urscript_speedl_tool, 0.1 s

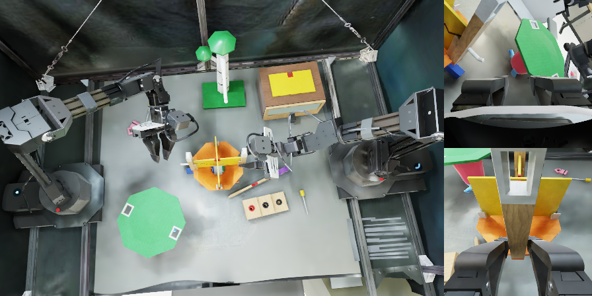R 46 922 232, -82 56 -8, -10 0 100, 20. L -187 861 228, 6 54 -84, -61 -64 -46, 26. Camera 1019, -1 96 28, 100 1 0

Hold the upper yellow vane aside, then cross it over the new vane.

speedl(in_tool([0.000, 0.000, 0.000, 0.00, 0.00, 0.00]), a=5) # right
rq_move(255) # right
speedl(in_tool([0.106, -0.121, -0.126, 0.53, -0.83, 0.77]), a=5) # left
rq_move(147) # left
